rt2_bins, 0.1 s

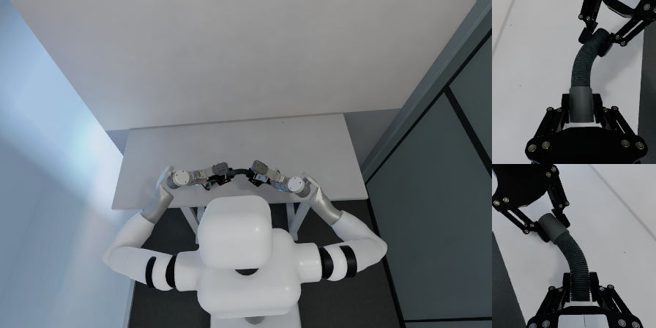R 429 -29 159, 54 68 -49, 84 -45 30, 24. L 433 57 159, 37 -75 -55, -92 -21 -32, 28. Camera -140 11 1200, 51 -2 -86, -5 -100 -1

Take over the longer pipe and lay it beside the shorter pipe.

0 128 128 128 128 128 128 50 127 128 128 128 128 128 255
